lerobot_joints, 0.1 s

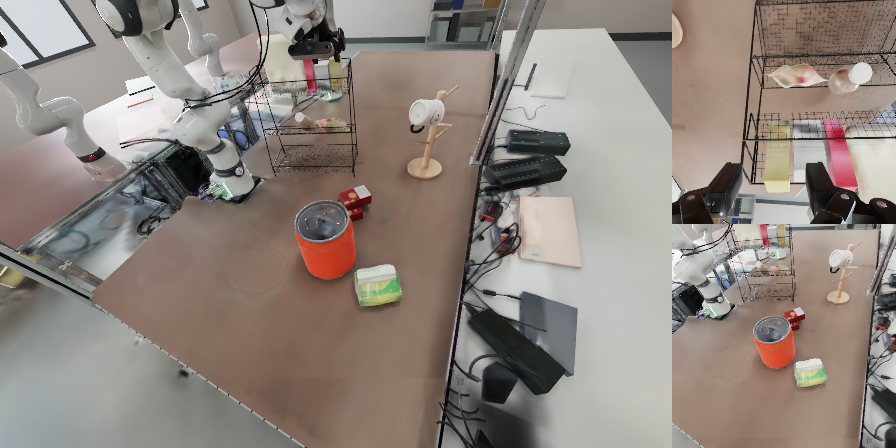R joints 4 -16 2 -114 41 91 79, 424 232 488, -15 64 -75, -97 -24 -1, 55. Camera 851 -610 748, -33 56 -76, 91 39 -11
{"j1.pos": 4.2, "j2.pos": -16.4, "j3.pos": 1.7, "j4.pos": -113.6, "j5.pos": 40.9, "j6.pos": 90.8, "j7.pos": 79.5, "grip.pos": 87}

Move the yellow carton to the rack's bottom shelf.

{"j1.pos": 5.9, "j2.pos": -16.5, "j3.pos": 3.9, "j4.pos": -113.7, "j5.pos": 43.8, "j6.pos": 92.4, "j7.pos": 81.9, "grip.pos": 86}
